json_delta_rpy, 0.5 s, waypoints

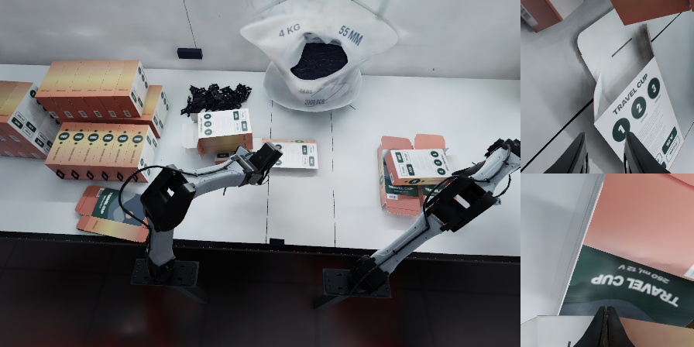R 322 -657 93, 14 5 -99, -33 94 0, 1. L 381 10 92, 65 -9 -75, 66 -43 62, 25. Camera -171 -16 987, 49 3 -87, 5 -100 -1

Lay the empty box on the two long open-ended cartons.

{"right": {"position": {"x": -0.6, "y": -4.3, "z": -8.0}, "rotation": {"roll": 0.1, "pitch": 0.7, "yaw": -1.0}, "grip": 0.00}, "left": {"position": {"x": -0.3, "y": 0.1, "z": -0.3}, "rotation": {"roll": -0.2, "pitch": 0.1, "yaw": -0.1}}}
